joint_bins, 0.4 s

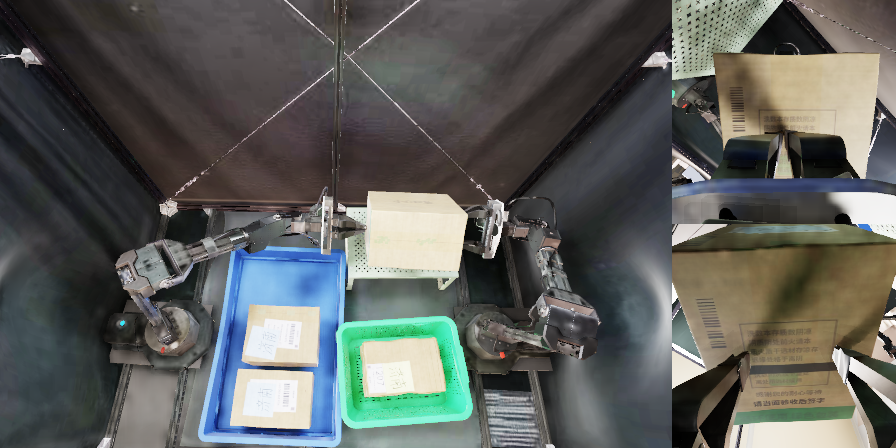R joints -106 -16 45 84 105 14, 225 -313 311, 0 100 2, -70 1 -71, 64. L joints 37 12 12 -118 40 -8, 231 -71 298, 2 -100 -5, 70 -2 72, 0. Camera -166 8 1139, 44 -1 -90, 1 -100 2

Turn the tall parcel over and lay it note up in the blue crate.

151 126 126 137 124 80 255 136 118 143 133 152 180 0
